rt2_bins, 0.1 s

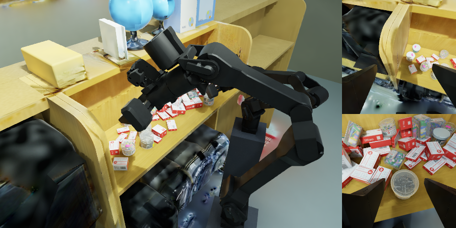R 203 -351 89, 66 -39 -64, -51 -86 0, 61. L 297 241 345, 77 1 -64, 0 -100 -1, 86. Camera 35 667 697, 28 -75 -60, -94 -35 0

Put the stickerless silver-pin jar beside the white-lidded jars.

0 128 128 128 128 128 128 69 128 128 128 128 128 128 0
